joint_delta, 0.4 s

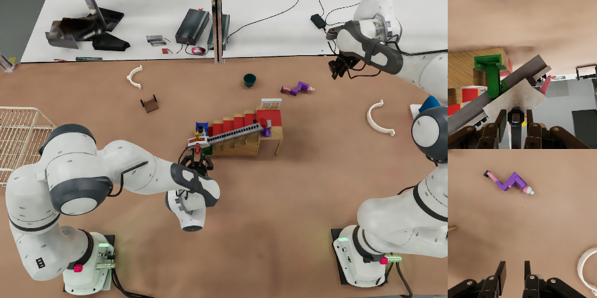R joints -24 16 30 -100 -7 113 -11, 622 -480 286, 0 1 -100, 35 -94 -1, 27. L joints -58 29 -15 -135 106 103 25, 379 101 106, 96 1 -26, 2 100 9, 29. Camera -157 -10 1206, 44 0 -90, -2 -100 -1

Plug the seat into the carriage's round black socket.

R500500500500500500500499 L503493488492491494500558
